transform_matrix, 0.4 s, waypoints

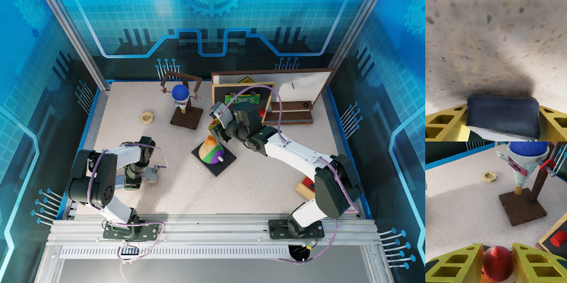R 340 -3 214, 50 71 -49, 82 -57 1, 24. L 200 350 17, -7 49 -87, -99 -16 -2, 51. Camera -158 -4 961, 50 0 -87, -1 -100 -1
right matrix: 0.271 0.822 0.501 0.340 0.411 -0.570 0.712 -0.003 0.870 0.013 -0.492 0.214; gripper: 0.024
left matrix: 0.147 -0.987 -0.066 0.200 -0.857 -0.160 0.490 0.350 -0.494 -0.015 -0.869 0.017; gripper: 0.051

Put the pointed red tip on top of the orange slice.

right matrix: 0.265 0.838 0.477 0.331 0.421 -0.546 0.724 0.000 0.867 0.009 -0.498 0.198; gripper: 0.020
left matrix: 0.146 -0.987 -0.067 0.200 -0.857 -0.160 0.489 0.350 -0.494 -0.014 -0.869 0.017; gripper: 0.045
